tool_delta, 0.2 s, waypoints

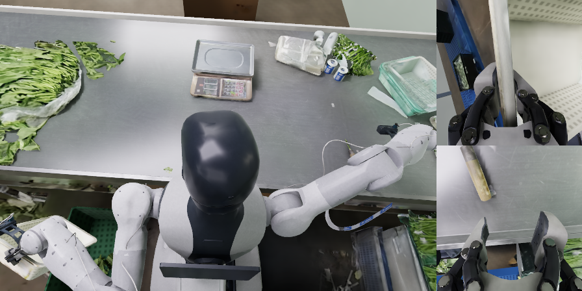R 749 990 460, 12 98 17, 99 -10 -8, 63. L -704 983 62, -75 62 -21, 35 65 68, 7. Camera 1117, 2 89 46, 100 -2 0

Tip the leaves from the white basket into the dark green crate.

R499501500499500498501 L553470433474512485493
